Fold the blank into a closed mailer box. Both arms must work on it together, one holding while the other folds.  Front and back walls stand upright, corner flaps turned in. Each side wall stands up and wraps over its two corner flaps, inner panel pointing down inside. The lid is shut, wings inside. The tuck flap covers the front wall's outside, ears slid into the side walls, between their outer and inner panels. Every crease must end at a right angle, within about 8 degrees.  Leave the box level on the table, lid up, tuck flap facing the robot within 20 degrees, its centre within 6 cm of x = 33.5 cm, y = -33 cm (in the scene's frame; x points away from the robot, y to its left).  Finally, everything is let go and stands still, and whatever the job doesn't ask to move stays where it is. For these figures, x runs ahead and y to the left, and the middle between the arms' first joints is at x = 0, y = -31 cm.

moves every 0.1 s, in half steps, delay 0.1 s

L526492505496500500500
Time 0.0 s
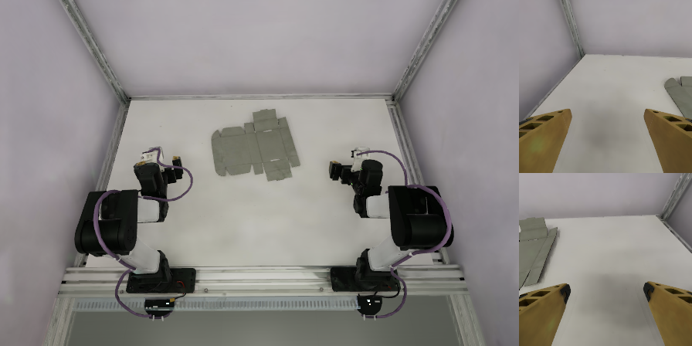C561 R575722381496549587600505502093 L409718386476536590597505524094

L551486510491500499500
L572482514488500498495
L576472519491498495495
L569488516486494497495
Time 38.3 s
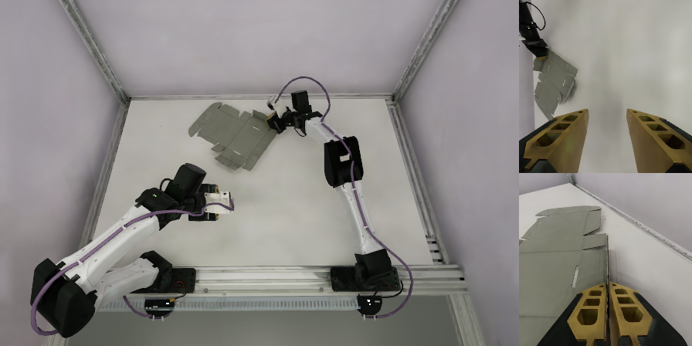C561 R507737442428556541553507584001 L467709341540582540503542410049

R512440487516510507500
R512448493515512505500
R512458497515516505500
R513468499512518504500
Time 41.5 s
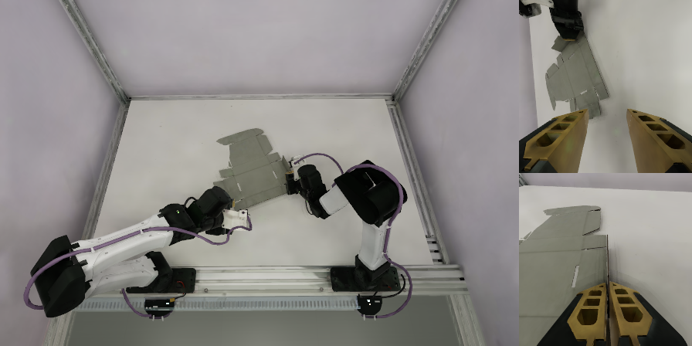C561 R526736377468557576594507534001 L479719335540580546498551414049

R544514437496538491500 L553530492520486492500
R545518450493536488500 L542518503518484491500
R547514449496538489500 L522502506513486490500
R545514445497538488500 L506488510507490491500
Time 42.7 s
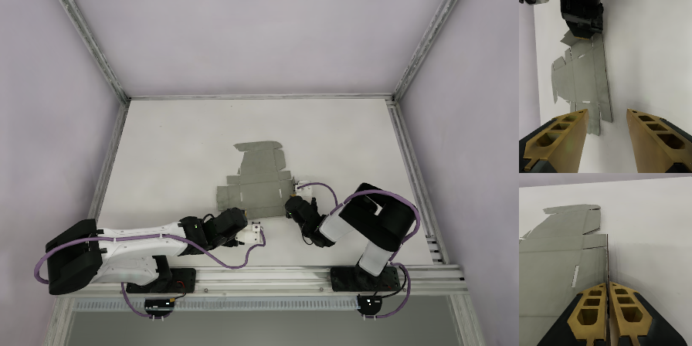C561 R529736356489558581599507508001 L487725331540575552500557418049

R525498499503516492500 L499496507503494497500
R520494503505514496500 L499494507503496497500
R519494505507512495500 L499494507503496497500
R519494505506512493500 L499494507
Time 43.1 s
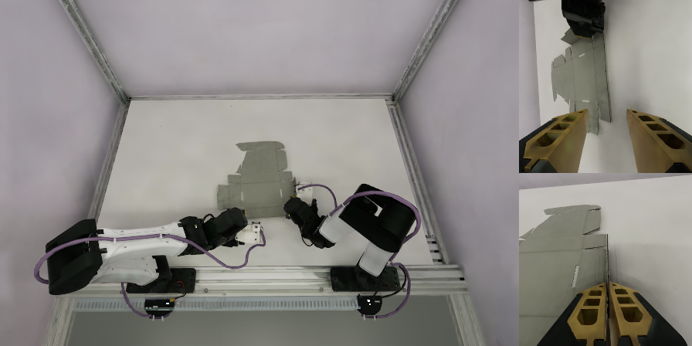C561 R529737355491558581600508506001 L487724331540575552500557418049

R519494503506512493500 L500496504
R519494503506512493500 L500496504
R519494503506512493500 L500496504
R519494505506510493500 L500496504
R519494505506510493500 L501496504
R517494504504510494500 L502496506
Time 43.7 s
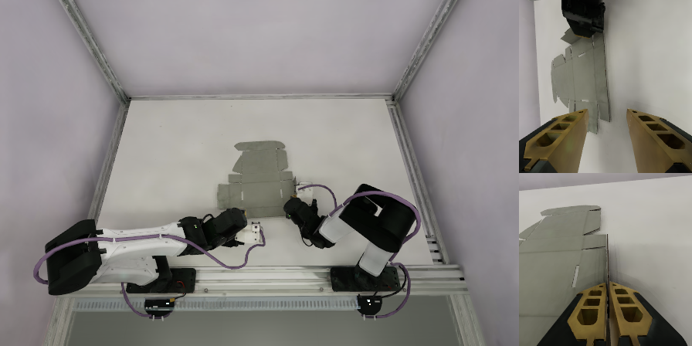C561 R530736355491558581600508505001 L486724331540575552500557418049

R517496504504510494500 L500496506
R517496504504510494500 L500496506
R517496504504508494500 L502496506
R514496503504508494500 L501496504
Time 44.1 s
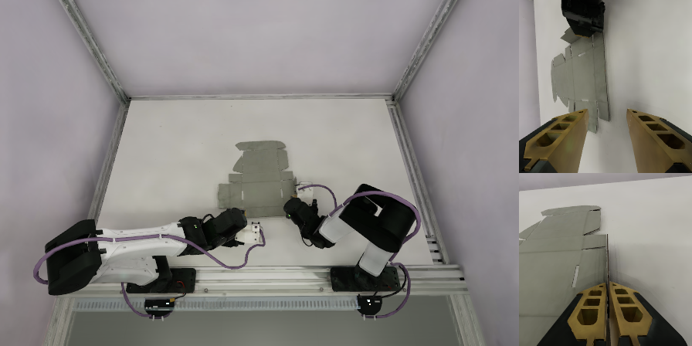C561 R530736355492558581600508504001 L486724331540575552500557418049

R514496503504508494500 L502496506
R514496503504508494500 L500496506
R515496505504508494500 L500496506
R515496505504508494500 L502496506
R512496504504506494500 L501496504
R512496502502506495500 L502496506
R512498502502506495500 L500496506
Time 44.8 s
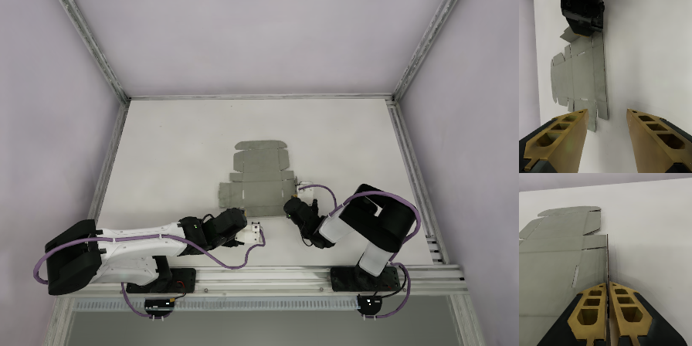C561 R530736355493557582600507503001 L486724331540575552500557418049

R510498503502506495500 L500496506
R510496503503504497500 L502494506
R508496503503504497500 L501496504
R507496501503504497500 L501496504
R508496503503504497500 L502496506
R507496501503504497500 L500496506
R507496501503504497500 L500496506
R507496501503504497500 L502496506
R508496503503504497500 L502496506
R508496503503504497500 L502496506
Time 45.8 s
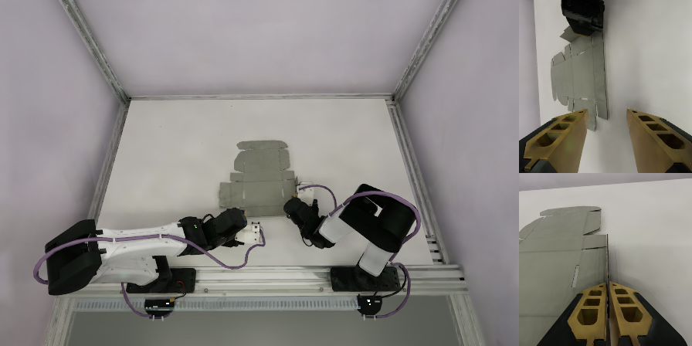C561 R531736355494557582600507503001 L486724331540575552500557418049

R507496501 L502496506
R507498501 L502496506
R507498501 L500496504
R507498501 L500498504
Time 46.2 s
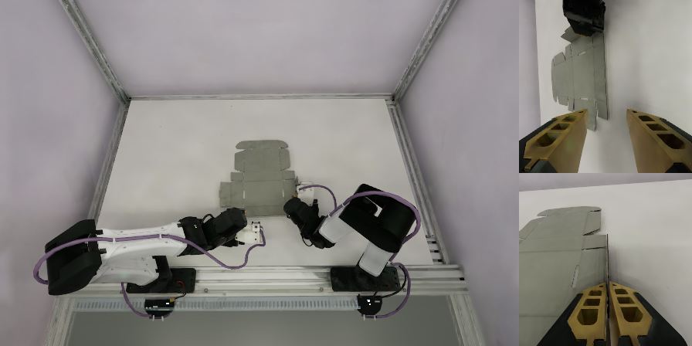C561 R531736355494557582600506503001 L487724331541575552500557418049

R507498501
R507498501
R505498502
R504498500
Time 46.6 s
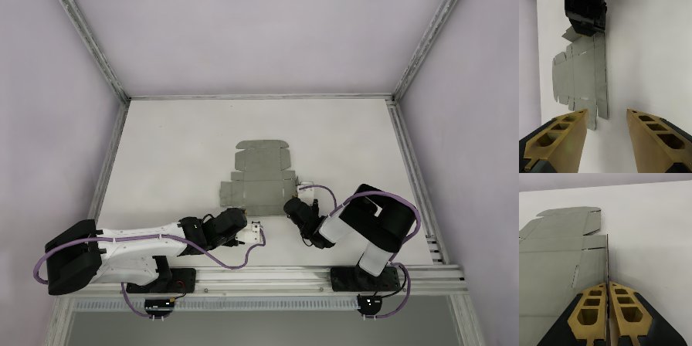C561 R531736355495556583600506502001 L487724332541574553501558418049

hold
hold
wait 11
R490498506494498502500 L520500513503494503500
R478494511490496506500 L543500528508488503500
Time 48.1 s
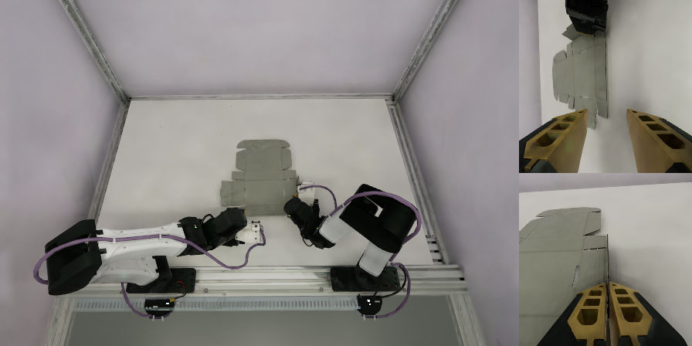C561 R532736355496556583600505501001 L487724332540574554502558419049

R479490513488496507500 L551512536508482510500
R479488513488496507500 L558510537510482509500
R488494509488498507500 L546516535509480512500
R494498507487500505500 L533526530507480519500
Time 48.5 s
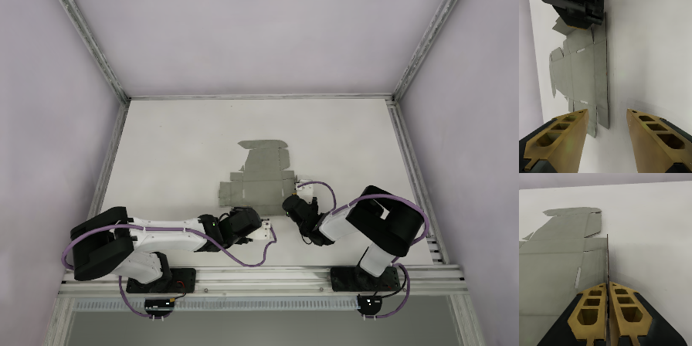C561 R530734356495559581600505503001 L491729336530576558503560420049

R493500505487500505500 L516530519505486513500
R492496507487500505500 L502530510503492507500
R490496508490500506500 L493520505503496503500
R490496508488500507500 L496520506
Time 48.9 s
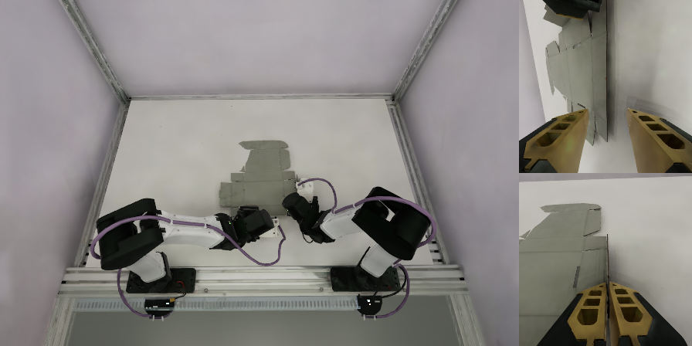C561 R531734356496562578600503503001 L494733339523576561505561421049

R492496507488502507500 L493526505
R492494507488502507500 L496528506499500507500
R493492509488502507500 L495530504499500507500
R493494509488502507500 L497528503498502505500
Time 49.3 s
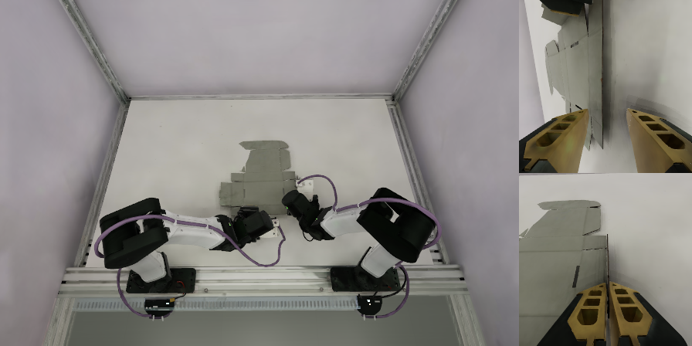C561 R531733355497565576600503502001 L494735339523576561505562422049

R493494509488502507500 L497528503
R492494507488502507500 L496530501498502505500
R492492507488502507500 L496532501496502506500
R494494507490502506500 L497524499498502505500
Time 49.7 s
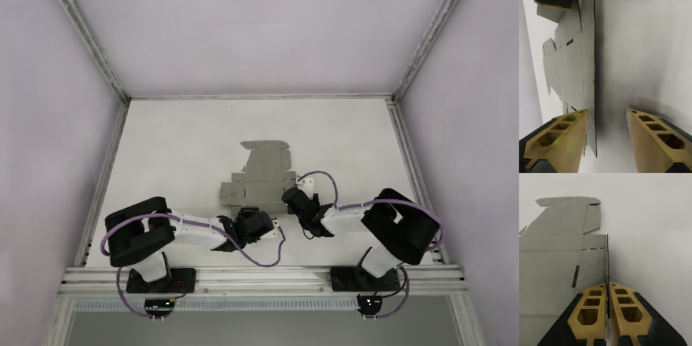C561 R531732356497568573600502502001 L494737340523575562506562422049

R498498505493502505500 L496516500499502507500
R498500505495502504500 L492518497499502509500
R494498507496502506500 L492518497497502510500
R494498507497502508500 L492518497497502510500
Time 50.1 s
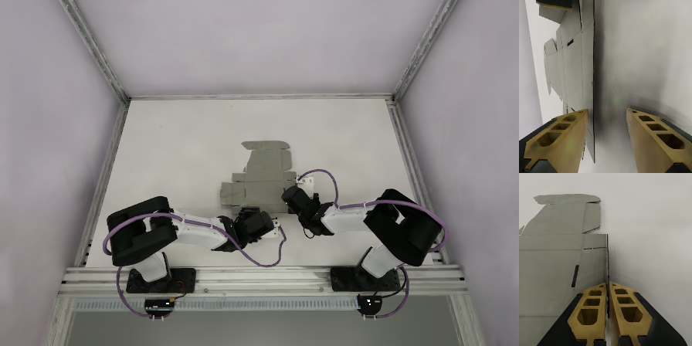C561 R532732355498570571600501501001 L495737340524574562507563422049

R493496509497502508500 L490518497497502510500
R493496509497502508500 L490518497497502510500
R493496509497502508500 L490518497497502510500
R493496509497502508500 L492518497497502510500
R493496509497502508500 L492518497497502510500
R493496509497502508500 L492518497497502510500
R490494508499502507500 L492518497497502510500
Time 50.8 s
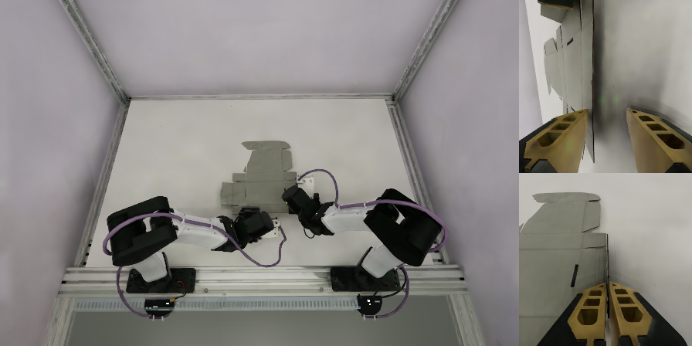C561 R532732355498571571600501501001 L495737340524574562507563422049

R490494506500500506500 L490518497497502510500
R493496503 L490518497497502510500
R494498502 L490518496497502510500
R494498502 L490518496497502510500
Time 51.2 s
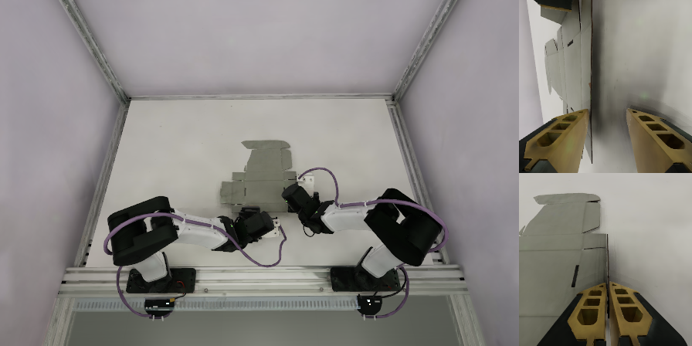C561 R532732356498571570600503500001 L495737341524574563508563423049

R494498502 L491518493496502510500
R494498502 L489518494496502510500
R494498502 L489518494496502510500
R494498502 L489518494496502510500
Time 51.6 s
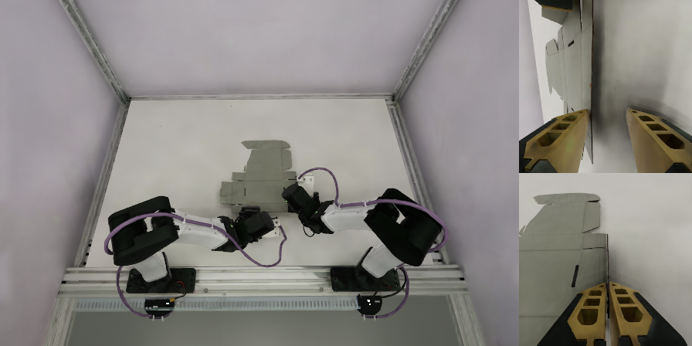C561 R532732356498571570600503501001 L495737341524574563508564423049

R495498504 L489518494496502510500
R497498503 L489518494496502510500
R497498503 L489518494495502509500
R497498503 L488518492495502509500
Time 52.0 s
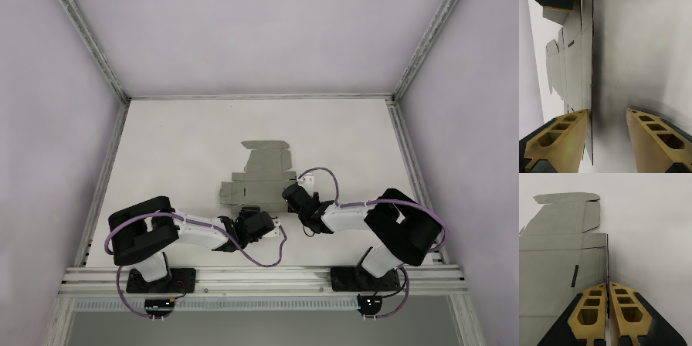C561 R532732356497571570600503501001 L495737341524573564508564423048

R497498503 L492492501495504509500
R497498503 L496466510492506507500
R497498503 L503476529493504505500
R497498503 L513486542497504497500
R497498503 L521490532500506494500
R497498503 L523492530500508494500
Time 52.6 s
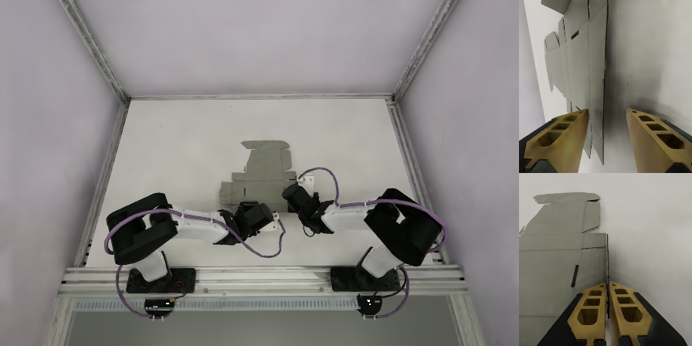C561 R532732356497571570600503501001 L493737345519576563507563422048

R497498503 L526486533500510494500
R497498503 L523484532499508492500
L523486530500508494500
L523486525500508494500
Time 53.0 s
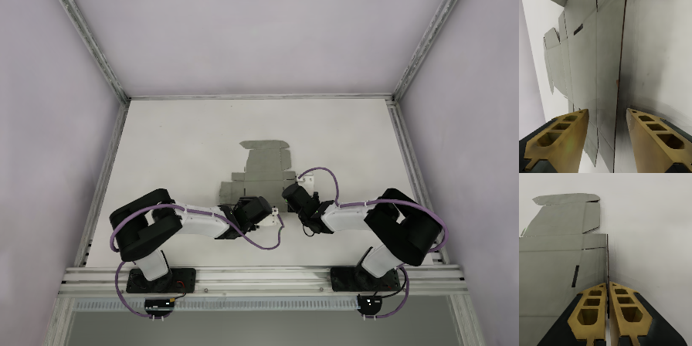C561 R531732356497571570600504501001 L492738350519576562506563422048

L526486526501508493500
L523486525501508491500
L519490516500508494500
L514492507499506496500
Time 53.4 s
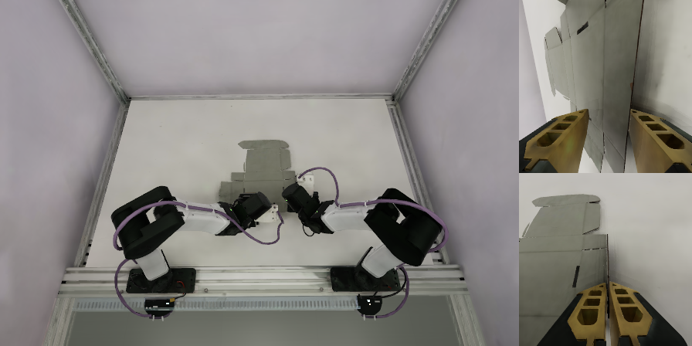C561 R531732356496571571600505501001 L492738353519576563506563422048

L509496501499506498500
L508496499
L508496499497506497500
L508496499497506497500
L508496499497506497500
L508496499
L508496499
L508496499
L508496499
L508496499
L508496499
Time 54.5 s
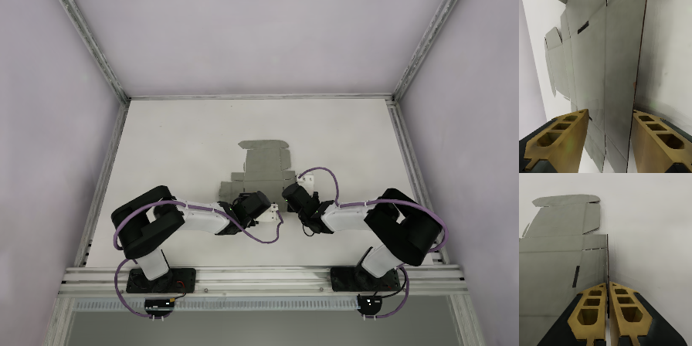C561 R531732356496571571600505501001 L492738353519576563505563422048

L506496500
L506496500
L506496500
L506496498
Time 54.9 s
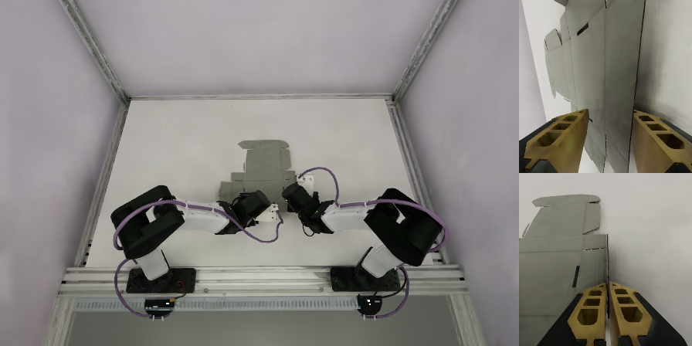C561 R531732356496571571600505501001 L492738353520576562504563422048

L506496498
L506496498
L506496498
L506496498
L504496499
L506496498
L504496499
L504496499
R506510498507502497500 L506494504
R509520494510502494500 L509492507
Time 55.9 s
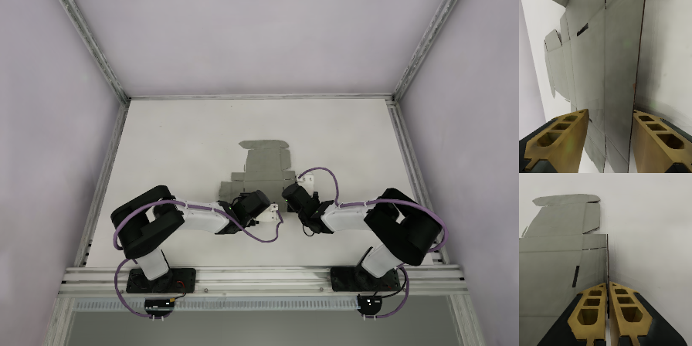C561 R531732356496571571600505501001 L493738353521576562504562422048

R512526493514502492500 L511492511501500497500
R515522488517500493500 L504494509
R510512487517498495500 L494498507
R509510486517498495500 L494498507
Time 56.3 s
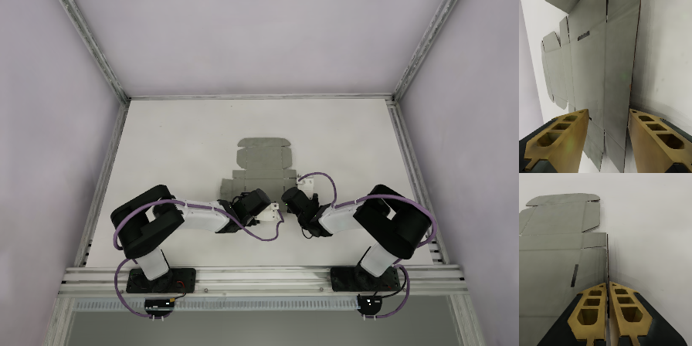C561 R532735357498566575600504499001 L494737353523577560504561421048

R507510486518498497500 L494498507
R507510486520498496500 L494498507
R507508486521498498500 L494498507
R502500488513498499500 L494498507
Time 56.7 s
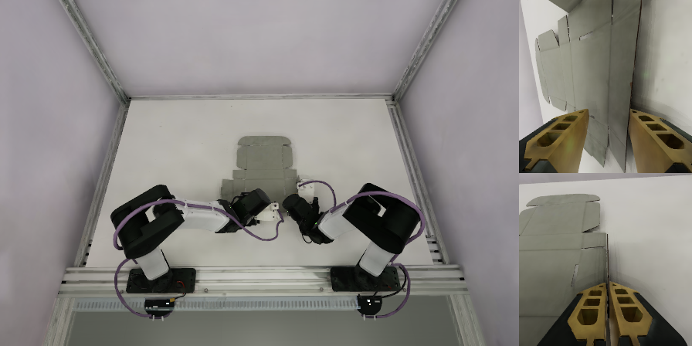C561 R532736357498559581600504499001 L494737353523577560504561421048

R499494492507498501500 L494498507
R497494493501496502500 L495498504
R497494493 L495498504
R497494493 L495500504
R497494493 L497498503
R497494493 L497500503
R497494493 L495500504
R497496493 L495500504
R497494493 L495500504
R499496492 L497500503
R499496492 L497500503
R499496492 L494500502
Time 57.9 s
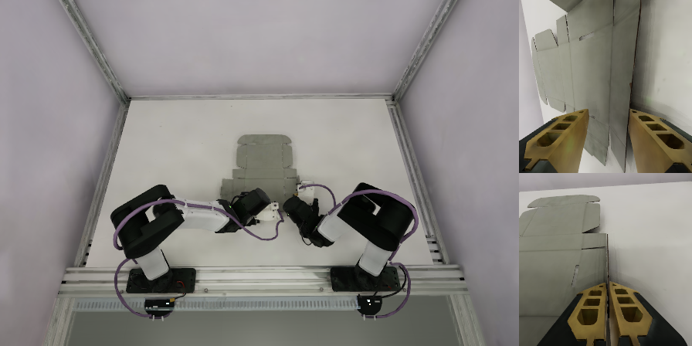C561 R532736357498556583600505500001 L494737353523576560504561421048

R499498492 L494500502
R499498492 L494500502
R499498492 L494500502
R499498492 L488510492497496508484
R499498492 L482520481491496510484
R499498492 L480520482491496510491
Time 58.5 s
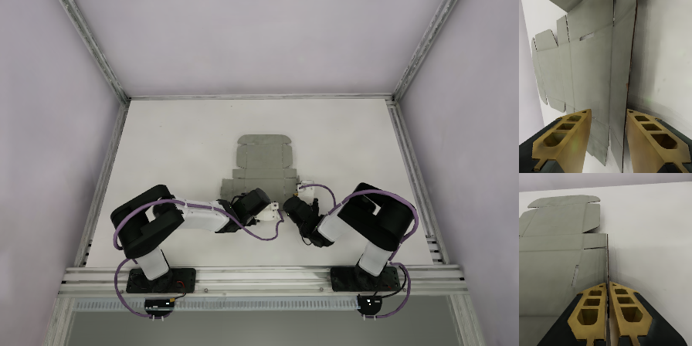C561 R532736357497556583600505500001 L494737353523577560504561421037

R501500491 L481522480489496511487
R497498493 L484524476488498509487
R498500494 L490526474488498507482
R498502494 L492524475489498504488
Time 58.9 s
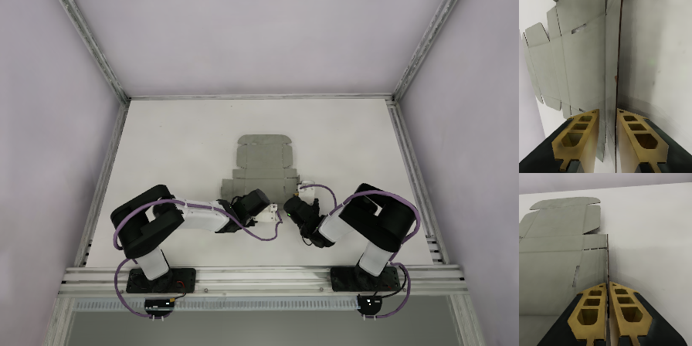C561 R532735356497555583600506500001 L492739352521579558502559419018

R500504494 L499514487494496500485
R500504494 L509504501500496494491
R501508491 L508504499
R501514491494498496500 L508508493
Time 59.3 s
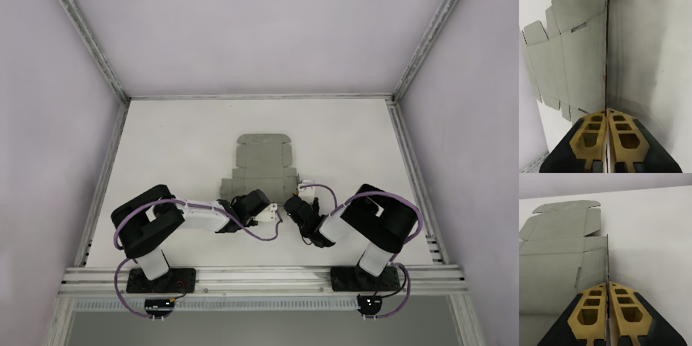C561 R531734357496554584600507500001 L492739352520578559504560420001

R503514490494498496500 L508508493
R503514490494498496500 L508508493
R501514491494498496500 L508508493
R501514491494498496500 L508508493
R501514491494498496500 L508508493
R503514490494498496500 L508508493
R503514490494498496500 L506508493
R501514491494498496500 L506508493
R503514490494498496500 L506508493
R501514491494498496500 L507508495
R503514490494498496500 L507508495
R501514491494498496500 L506508493
R501514491494498496500 L507508495
R501514491494498496500 L507508495
R501514491494498496500 L506508493
R501514491494498496500 L506508493
R500508494495492498522 L507508495
R497504499494486502522 L506508493
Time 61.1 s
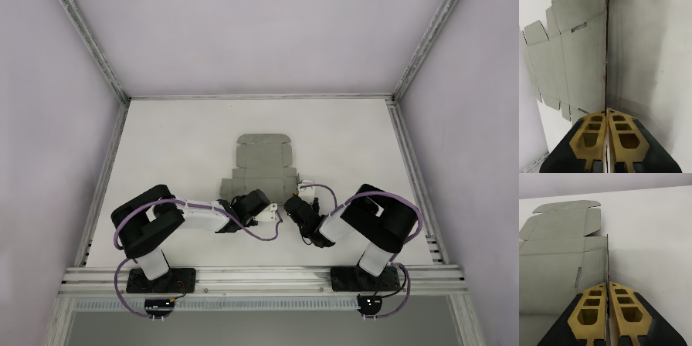C561 R531734357496554584600507500003 L492739352520578559504560420001

R503500501494486502517 L506508493
R512496504497490503500 L506508493
R522496506500494500500 L506508493
R527496509 L506508493
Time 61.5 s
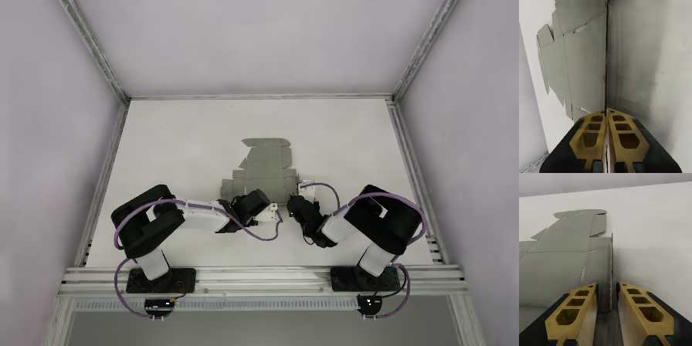C561 R531734356491556582599509505023 L492739353520578559505560420001

R530498512 L503508492
R534498510500500496500 L501508493
R535504507500502494500 L501510493
R536510505499502492500 L501510493
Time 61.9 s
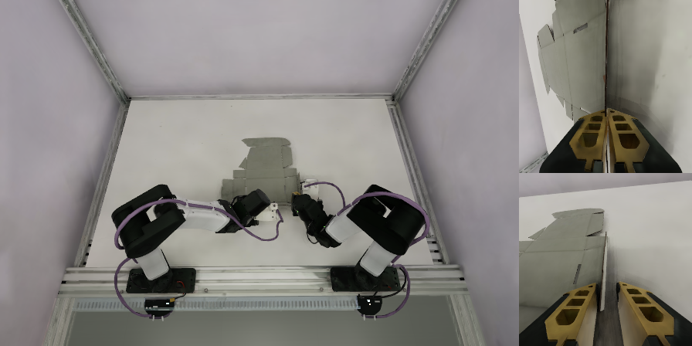C561 R534734357490556582599509506023 L493739353521578560506560420001

R536512503500502494500 L499510492
R538514502500502494500 L499510492
R539510495491502499500 L496510491494502502499
R540508486483502505500 L496510491495502504499
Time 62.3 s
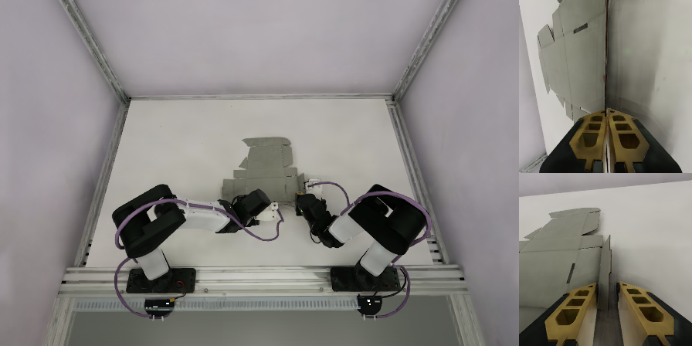C561 R537735357490556582599509506023 L493738353521577560507560420001

R533496487481500512500 L496510491495502504499
R522482491482500520500 L494510491495502504499
R513472499485500527505 L492508497486502503499
R507468501487500531505 L490506502478500504499
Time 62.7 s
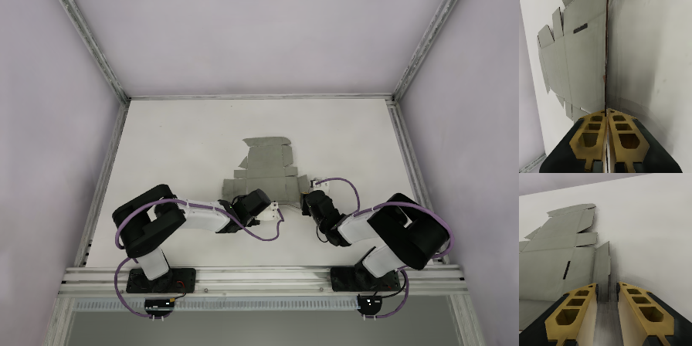C561 R540732356486561578599516506024 L493738353522577560508560420001

R503462507487500533500 L491506499469502504499
R496454512490500534500 L490506497463504504499
R496452512491500536500 L484508493462504508499
R496450512491500536500 L483508490461506511499
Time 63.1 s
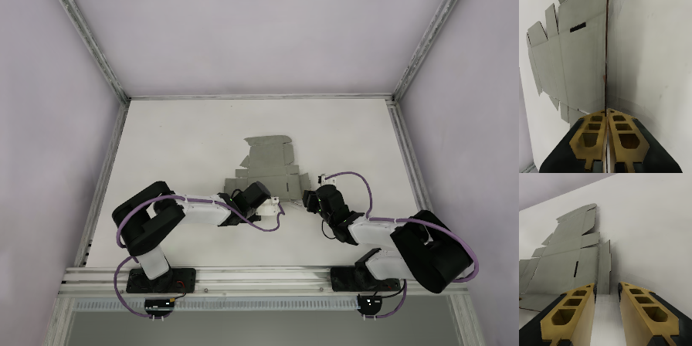C561 R542728356477563574595530505027 L495738354525582551510551414001

R498466505494488522500 L480508487461506511499
R498480501499476509500 L479508485461508511499
R493478503506468500500 L479508485461508511499
R488470509514462497500 L479510485461508511499
